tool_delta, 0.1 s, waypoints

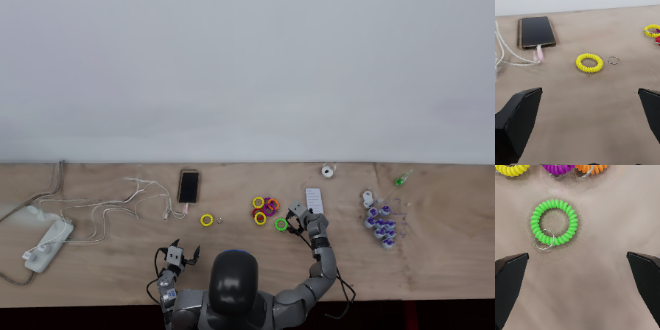R 215 1152 434, -36 87 33, 69 2 72, 82. L -202 1129 331, 30 31 90, 95 -5 -30, 82. Camera 1211, 2 85 52, 100 -2 0

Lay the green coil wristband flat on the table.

R503498510500499500475 L503510505492497495487
